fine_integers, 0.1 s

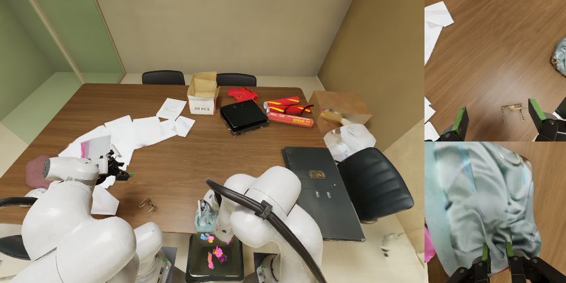R 294 -15 82, 18 3 -98, 95 26 18, 25. L 372 456 373, 47 -39 -79, -63 -78 0, 88. Camera -91 -12 1187, 63 4 -77, 6 -100 -1
29377,-1543,8217,18244,23945,2091,2522,37183,45589,37252,26178,-9288,8973,8760

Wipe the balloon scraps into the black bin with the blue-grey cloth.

26427,-2385,7925,18281,23948,1881,18,37167,45585,37254,26185,-9298,8950,8760
